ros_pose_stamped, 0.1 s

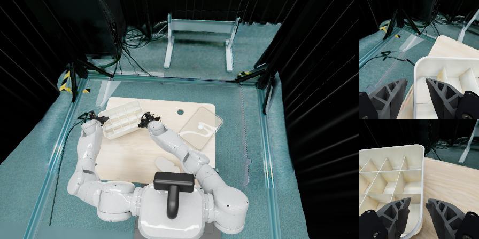R 541 248 63, 62 48 -62, 51 -85 -15, 29. L 512 551 65, 63 24 -74, 46 -88 10, 29. Camera -27 -16 1273, 43 2 -90, 8 -100 1
right_pose: {position: {x: 0.5414, y: 0.2478, z: 0.0634}, orientation: {x: -0.874, y: -0.209, z: -0.400, w: 0.180}}
right_gripper: {position: 0.0292}
left_pose: {position: {x: 0.5117, y: 0.5508, z: 0.0646}, orientation: {x: -0.902, y: -0.239, z: -0.356, w: 0.037}}
left_gripper: {position: 0.0292}

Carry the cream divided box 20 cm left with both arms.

right_pose: {position: {x: 0.5414, y: 0.2478, z: 0.0634}, orientation: {x: -0.874, y: -0.208, z: -0.400, w: 0.180}}
right_gripper: {position: 0.0299}
left_pose: {position: {x: 0.5134, y: 0.5541, z: 0.0686}, orientation: {x: -0.900, y: -0.240, z: -0.361, w: 0.040}}
left_gripper: {position: 0.0303}
